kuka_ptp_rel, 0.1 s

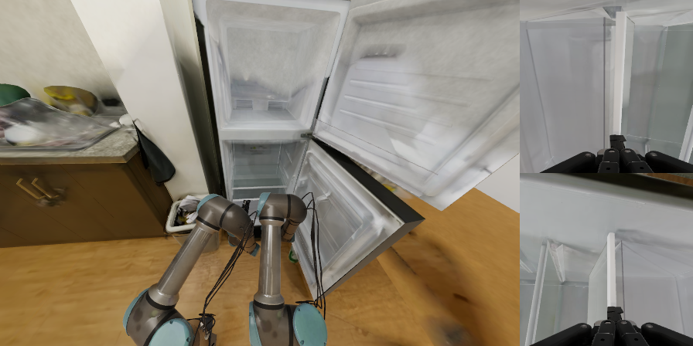R joints 81 -26 108 -248 -102 -92, 718 -252 398, 91 -35 -23, -25 0 -97, 0. L joints 55 -26 105 -244 -76 81, 715 -44 397, 91 -35 -24, 25 1 97, 0. Camera -28 -13 1305, 76 -11 -64, -10 -99 5

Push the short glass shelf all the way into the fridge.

R: GRIP(0.2)
L: GRIP(0.0)
